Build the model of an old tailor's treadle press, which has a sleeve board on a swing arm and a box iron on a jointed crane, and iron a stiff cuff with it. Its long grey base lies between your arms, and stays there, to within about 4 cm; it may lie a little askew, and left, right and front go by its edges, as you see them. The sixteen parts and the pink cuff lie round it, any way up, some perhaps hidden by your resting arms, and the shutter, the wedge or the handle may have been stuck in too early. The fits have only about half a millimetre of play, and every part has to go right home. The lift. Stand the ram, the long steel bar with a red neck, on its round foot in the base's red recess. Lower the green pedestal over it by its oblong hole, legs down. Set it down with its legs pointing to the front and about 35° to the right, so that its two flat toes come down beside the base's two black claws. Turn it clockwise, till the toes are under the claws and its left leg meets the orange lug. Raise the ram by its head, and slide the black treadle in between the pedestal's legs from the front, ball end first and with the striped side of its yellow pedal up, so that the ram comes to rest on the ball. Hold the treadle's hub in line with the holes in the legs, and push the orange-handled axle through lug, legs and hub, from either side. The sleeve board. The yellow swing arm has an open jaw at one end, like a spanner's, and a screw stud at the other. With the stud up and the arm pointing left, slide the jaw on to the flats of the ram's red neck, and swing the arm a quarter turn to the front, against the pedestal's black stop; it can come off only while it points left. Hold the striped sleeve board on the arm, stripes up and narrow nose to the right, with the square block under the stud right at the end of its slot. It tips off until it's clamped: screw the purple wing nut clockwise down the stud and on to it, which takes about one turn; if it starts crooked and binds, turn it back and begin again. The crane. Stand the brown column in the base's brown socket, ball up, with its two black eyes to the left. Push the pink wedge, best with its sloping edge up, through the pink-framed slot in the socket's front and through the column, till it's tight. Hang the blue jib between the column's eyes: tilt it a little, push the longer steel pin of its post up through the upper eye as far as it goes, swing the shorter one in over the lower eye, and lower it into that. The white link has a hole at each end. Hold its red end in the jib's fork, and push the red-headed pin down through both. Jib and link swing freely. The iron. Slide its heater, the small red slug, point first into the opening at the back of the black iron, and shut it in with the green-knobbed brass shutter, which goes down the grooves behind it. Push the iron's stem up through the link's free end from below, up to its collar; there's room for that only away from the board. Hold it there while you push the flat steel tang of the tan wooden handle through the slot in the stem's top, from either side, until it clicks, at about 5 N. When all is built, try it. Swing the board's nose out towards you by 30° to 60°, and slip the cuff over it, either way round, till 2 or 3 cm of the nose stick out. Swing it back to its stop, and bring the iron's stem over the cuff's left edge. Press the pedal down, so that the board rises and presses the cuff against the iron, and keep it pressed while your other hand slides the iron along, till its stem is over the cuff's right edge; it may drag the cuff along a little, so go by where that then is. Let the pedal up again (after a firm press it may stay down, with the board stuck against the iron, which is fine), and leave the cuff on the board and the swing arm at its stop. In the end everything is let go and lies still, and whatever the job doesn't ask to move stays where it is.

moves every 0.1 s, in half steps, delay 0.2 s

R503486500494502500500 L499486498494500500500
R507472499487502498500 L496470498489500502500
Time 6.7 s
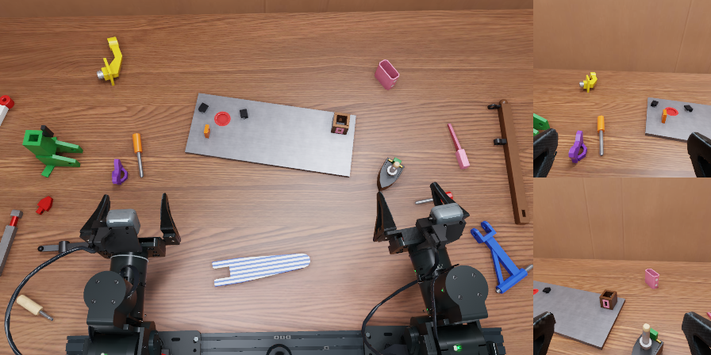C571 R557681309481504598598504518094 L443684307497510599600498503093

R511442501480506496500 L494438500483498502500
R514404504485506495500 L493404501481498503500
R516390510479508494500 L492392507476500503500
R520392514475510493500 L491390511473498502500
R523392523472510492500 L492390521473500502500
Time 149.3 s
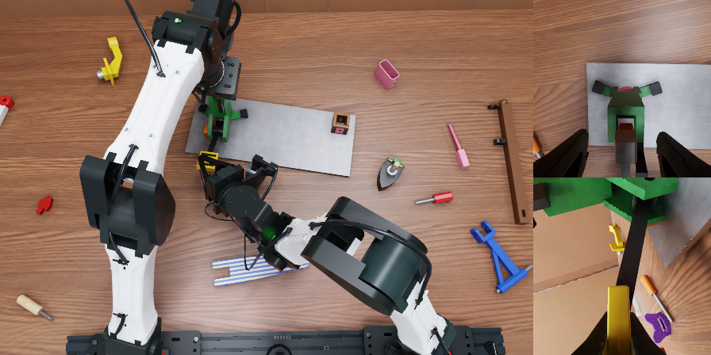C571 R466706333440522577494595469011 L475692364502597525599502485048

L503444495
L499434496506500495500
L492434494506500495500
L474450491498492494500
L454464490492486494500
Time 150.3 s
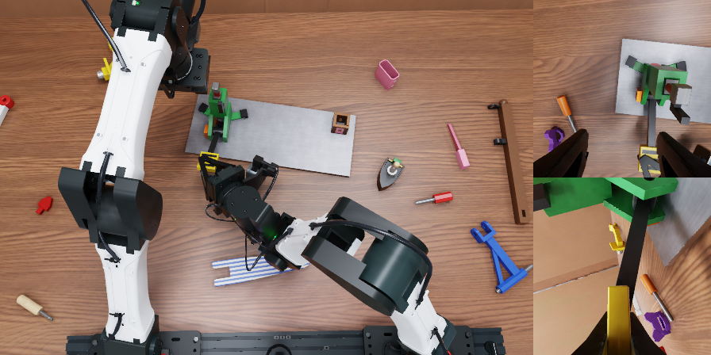C571 R466706332439522576494595469011 L460681359498599517600503495048

L452566481472486490500
L446570481472484490500
L446570481474484491500
L452568481474486491500
L453572480474488491500
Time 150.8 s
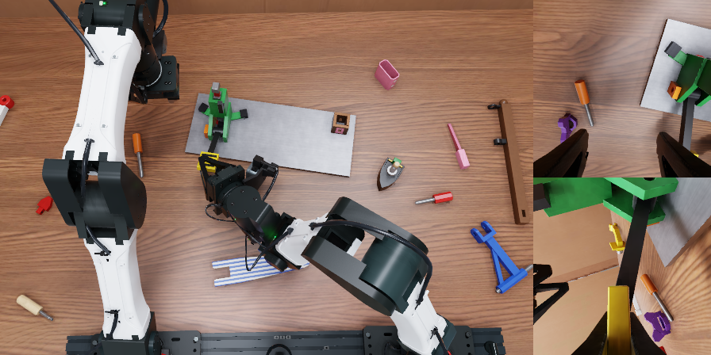C571 R466706332439522576494595469011 L445691356497600503600502509048

L457572482475488490500
L463566482478488490500
L480550486484492490500
L489544488486494491500
L492542491486496491500
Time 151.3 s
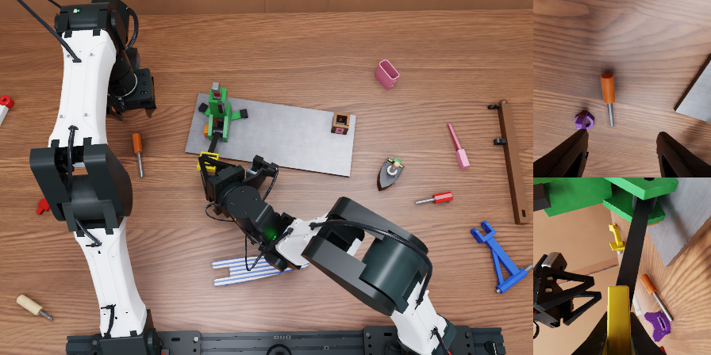C571 R466706332439522576494595469011 L433701353498600491598503518048

L493546492486496491500
L492546494486496491500
L495536494489496491500
L499530496493498492500
L502528496495498491500
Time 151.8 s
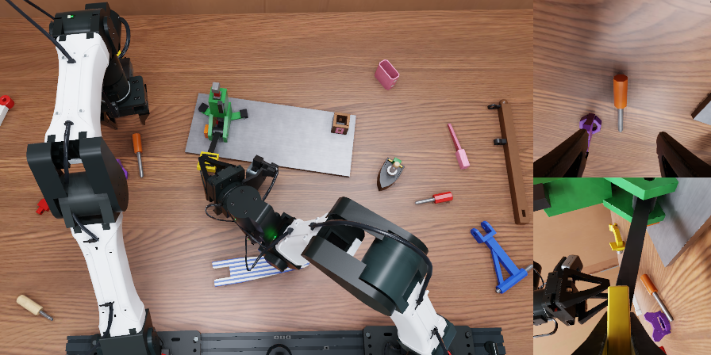C571 R466706332439522576494595469011 L430706352499599485598504521048

L503532495493498492500
L500530497495498491500
L502528499496500493500
L504526499496500493500
L509522498496500493500
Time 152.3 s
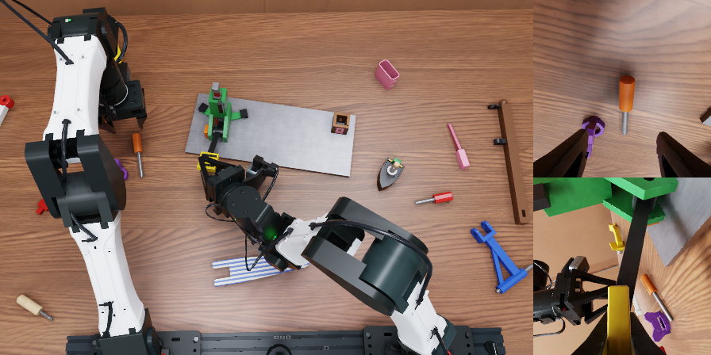C571 R466706332439522576494595469011 L429709351500599484598504521048

L509518498496500493500
L509516498496500493500
L508516501496500493500
L508516501496500493500
L508516501496500493500
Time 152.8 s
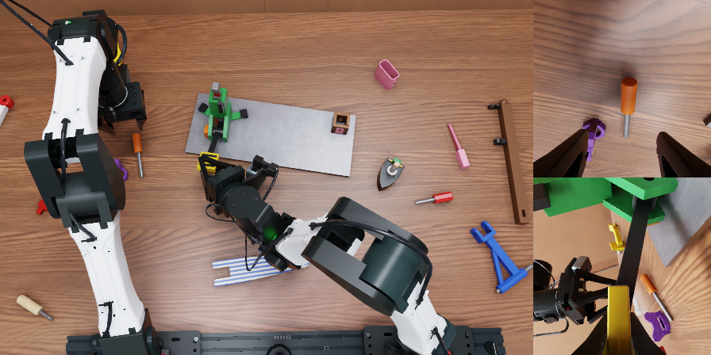C571 R466706332439522576494595469011 L428710351500599483598504521048

L508516501496500493500
L508516501496500493500
L508512503499498493500
L507508505500498494500
L505508503
L506508500
L506508500
L506508500
L506508500
L506508500
L506508500
L506508500
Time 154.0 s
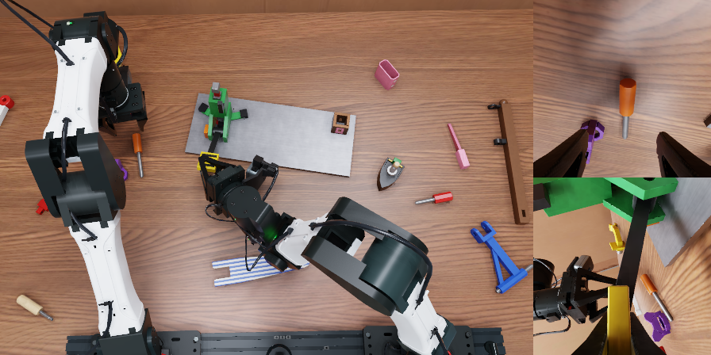C571 R466706332439522576494595469011 L429711351501598483598503521048

L504506499
L503506500
L503506500
L503506500
L503506500
L502506499
L503524497497500500500
L503542495
L502550490496502498500
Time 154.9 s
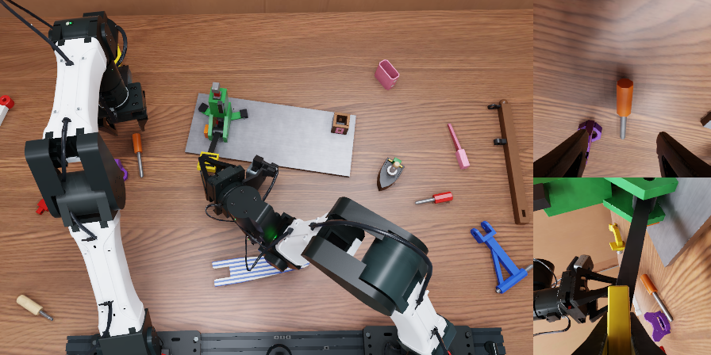C571 R466706332439522576495595469011 L429711351502599483598502521048

L504544489494504500500
L503532492
L503528495
L502528493
L502524493497504500500
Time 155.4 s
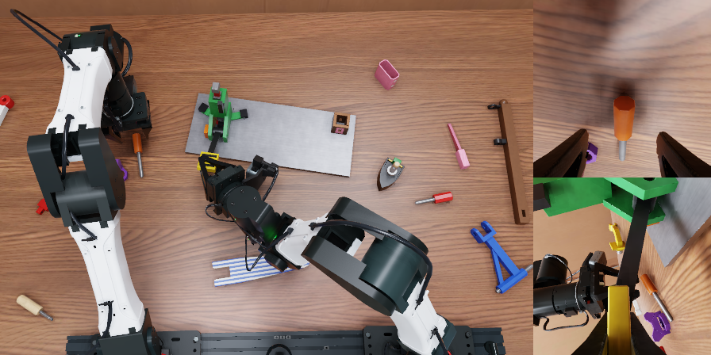C571 R466706332439522576495595469011 L429720350502598482598501521048

L502522493
L502520496
L503522495
L502522493
L502516493
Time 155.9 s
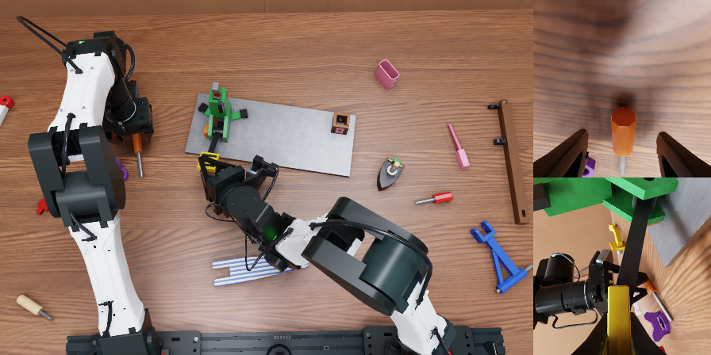C571 R466706332439522576495595469011 L430723349503598482598501520048

L502510496
L502506499
L502506499
L502506499
L502506499
L502506499
L500506497
L500506497
hold
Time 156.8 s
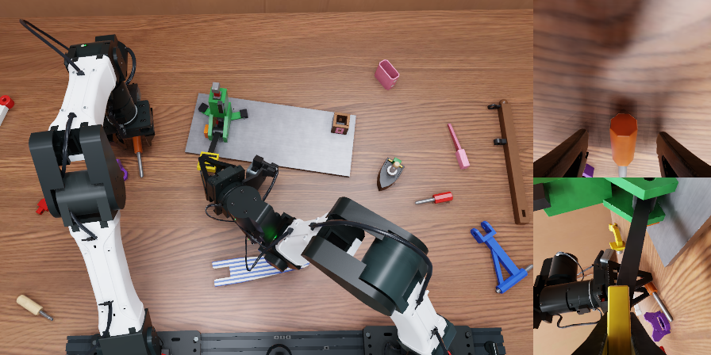C571 R466706332439522576495595469011 L430725349503598481598501520048

hold
hold
L502502499499500498460
L500502500499500498460
L500502500499500498474
L500500500500500500485
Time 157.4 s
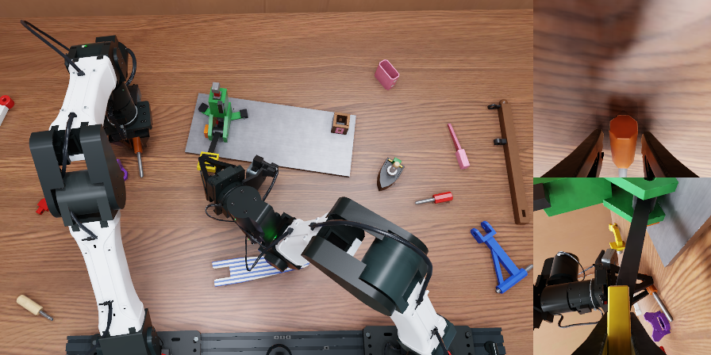C571 R466706332439522576495595469011 L430725349503598481598501519015

L501502502500500500485
L500500500500500500485
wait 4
L502482499
L502464499
L500448503500498500490
L499434514506496500490
L501436523508482501490
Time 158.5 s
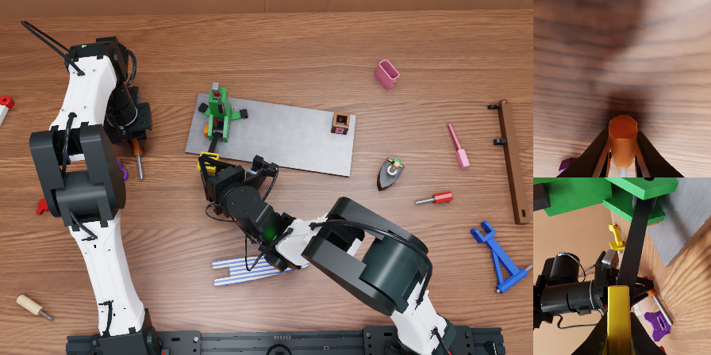C571 R466706332439522576495595469011 L430723346503597477598501519015

L506444522507468499490
L510454523506456498490
L514464522506448498490
L514476519503444497490
L514480519500442497490
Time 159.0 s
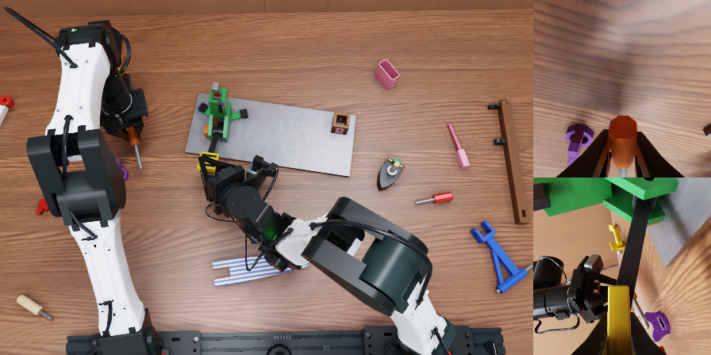C571 R466706332439522576495595469011 L431714350506598480594501533015

L513482521502442496490
L513484521502442496490
L514486519502442496490
L513488521502442496490
L513492521502440496490
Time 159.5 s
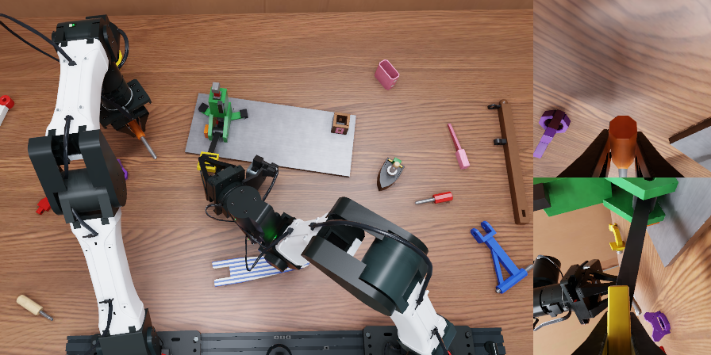C571 R466706332439522576495595469011 L433713352512598482579502561015

L513496524502440496490
L514500522502440496490
L513506518499442496490
L513512512498442494490
L515512511498442494490
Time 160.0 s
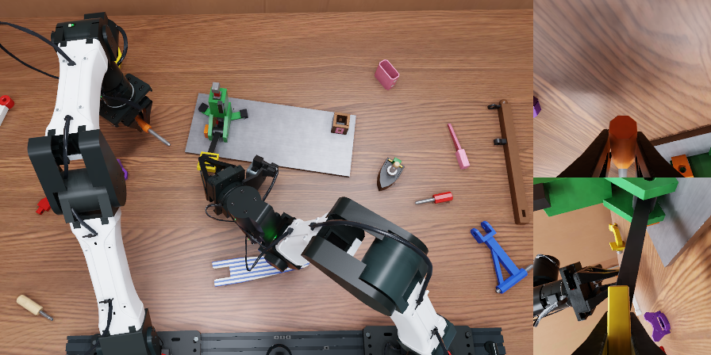C571 R466706332439522576495595469011 L435715355518598488555501584015

L516512510498442494490
L516506510498442494490
L524496509500452494490
L525486507500464494490
L524476506503474495490
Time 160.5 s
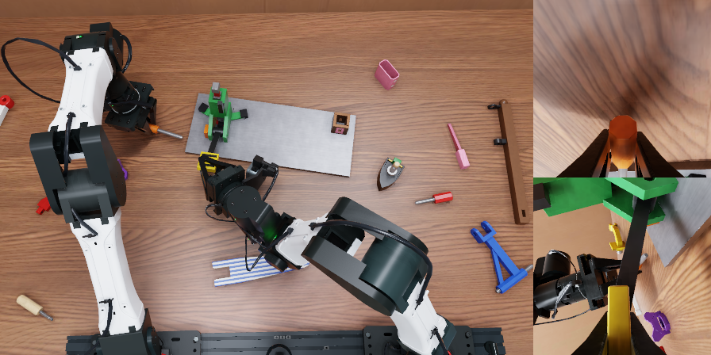C571 R466706332439522576495595469011 L437723357522597491526503597015

L528466510507482496490
L531464508507490496490
L533458508509494498490
L535458509509496498490
L536458508509498495490
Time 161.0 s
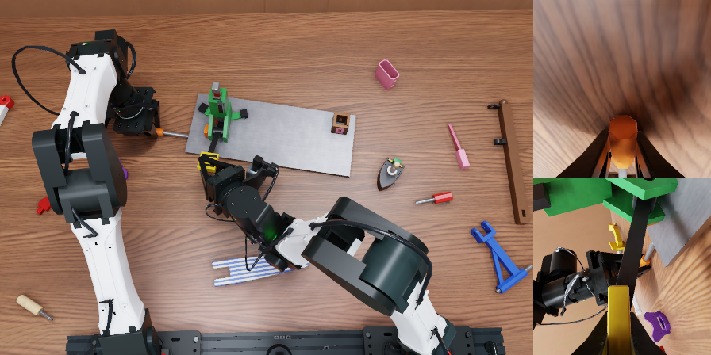C571 R466706332439522576495595469011 L438725356524597491515505599015

L536458508509500495490
L536458508509500495490
L536458508509500495490
L535458509509500495490
L538458510509502495490
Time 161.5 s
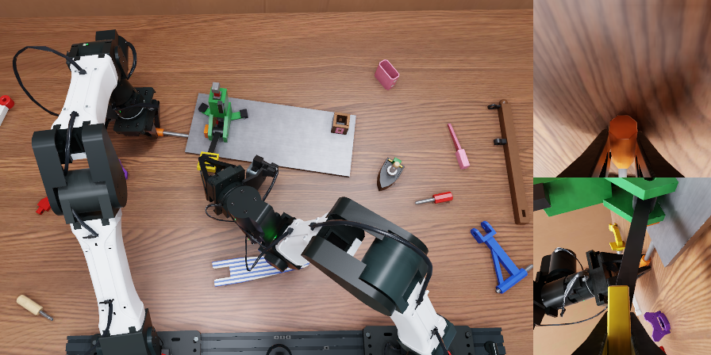C571 R466706332439522576495595469011 L438725356523597492514505599015

L538458510509502495490
L535458509509502495490
L535458509510502494490
L536458511510502494490
L536458508510502494490
L536458508509502495490
L536458508508502493490
L536458511508502493490
